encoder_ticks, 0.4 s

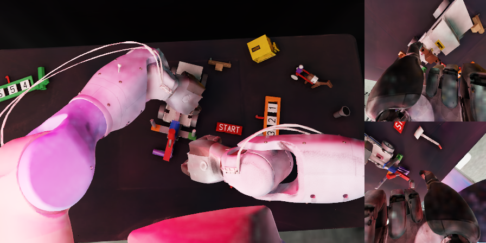R joints 108 -48 -27 129 -125 22 2, 294 -37 172, 24 -7 -97, -39 -92 -3, 28, tips -52 -70 199, -48 -106 199, -28 -75 101, -8 -76 93, 11 -84 84. L joints 109 -3 -55 61 -126 -43 33, 484 -2 98, 37 -3 -93, -34 -93 -11, 65, tips -56 58 198, -56 138 198, -28 79 97, -7 80 91, 12 87 82. Camera 240 24 946, 20 -2 -98, -11 -99 0
3273,1503,1740,3520,628,2293,2071,28,-52,-70,199,-48,-106,199,-28,-75,101,-8,-76,93,11,-84,84,3288,2014,1420,2746,619,1562,2424,65,-56,58,198,-56,138,198,-28,79,97,-7,80,91,12,87,82

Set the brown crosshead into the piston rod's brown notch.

3273,1503,1740,3520,628,2293,2071,29,-52,-71,199,-47,-106,199,-28,-75,101,-8,-76,93,11,-84,84,3282,2016,1418,2739,615,1560,2421,23,-56,58,198,-56,138,198,-28,79,96,-7,80,91,12,87,82
